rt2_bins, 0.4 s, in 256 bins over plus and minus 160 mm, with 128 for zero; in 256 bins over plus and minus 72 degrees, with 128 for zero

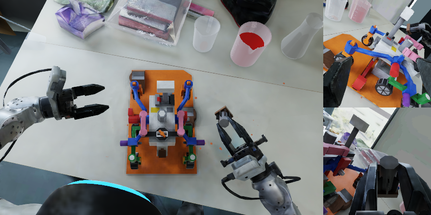R 268 -156 180, 71 67 20, 49 -68 55, 20. L 297 136 155, 41 -90 -15, -78 -43 46, 73. Camera 83 -44 682, 37 6 -93, 16 -99 0

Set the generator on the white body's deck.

0 105 175 147 109 109 158 235 128 128 128 128 128 128 26
